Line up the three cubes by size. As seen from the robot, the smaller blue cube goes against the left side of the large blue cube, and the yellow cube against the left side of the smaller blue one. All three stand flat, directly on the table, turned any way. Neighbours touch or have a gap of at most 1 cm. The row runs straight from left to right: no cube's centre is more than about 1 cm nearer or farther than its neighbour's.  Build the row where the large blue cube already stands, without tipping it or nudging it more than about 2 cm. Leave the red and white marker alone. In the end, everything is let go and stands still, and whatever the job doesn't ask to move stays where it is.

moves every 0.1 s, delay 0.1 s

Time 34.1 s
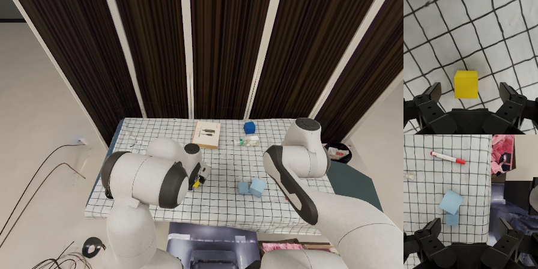C550 R585695354502600500498500400085e580610236 L493762381500600500455500411085e469612311

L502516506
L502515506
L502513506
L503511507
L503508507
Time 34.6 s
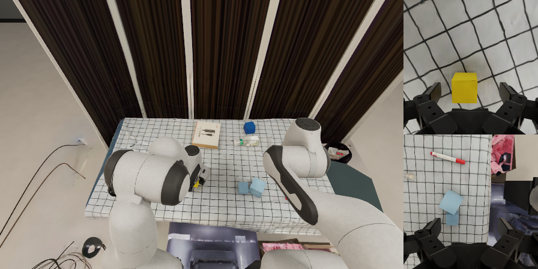C550 R585695354502600500498500400085e580610236 L492765380500600500455500411085e469613313

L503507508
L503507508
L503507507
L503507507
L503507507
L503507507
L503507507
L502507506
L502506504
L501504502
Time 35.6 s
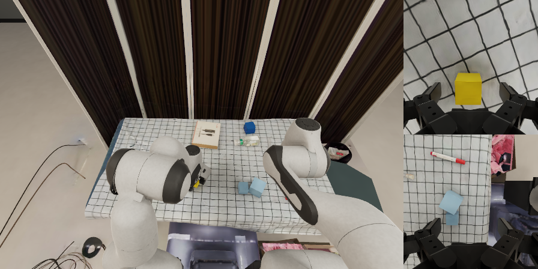C550 R585695354502600500498500400085e580610236 L493766382500600500454500411085e470614315

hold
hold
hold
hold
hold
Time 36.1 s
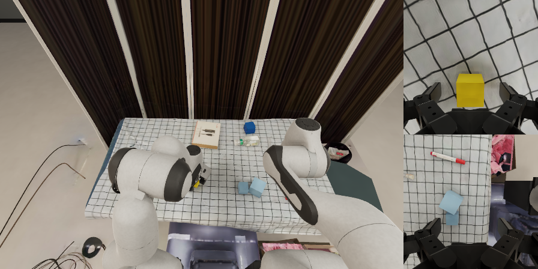C550 R585695354502600500498500400085e580610236 L493767382499600500453499412085e470615316

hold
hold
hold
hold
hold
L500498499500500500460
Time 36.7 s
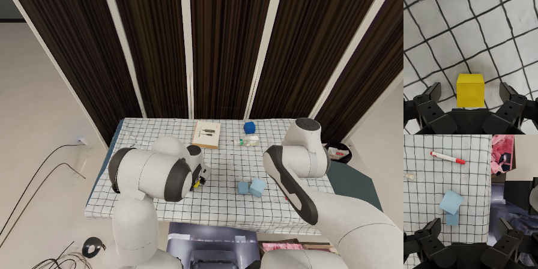C550 R585695354502600500498500400085e580610236 L493767382499600500454499411085e471615316

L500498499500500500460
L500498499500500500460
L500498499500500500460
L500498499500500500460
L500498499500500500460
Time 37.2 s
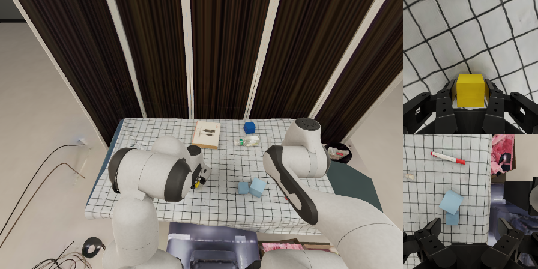C550 R585695354502600500498500400085e580610236 L493767382499600500454499411035e471615316

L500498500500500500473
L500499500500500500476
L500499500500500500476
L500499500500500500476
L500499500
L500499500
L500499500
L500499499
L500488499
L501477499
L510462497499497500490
